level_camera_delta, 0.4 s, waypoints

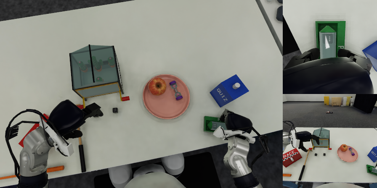R 319 728 97, -16 99 4, 14 -2 99, 38, tips -20 60 131, -21 104 125, -47 35 52. L -160 562 81, 37 93 -7, 72 -24 65, 75, tips 23 39 134, 24 122 133, 49 36 55. Camera 755, 0 95 30, 100 0 0

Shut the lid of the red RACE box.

R499502498499500501504t500501500i500500500 L584466540492559505506t500501500m500500500
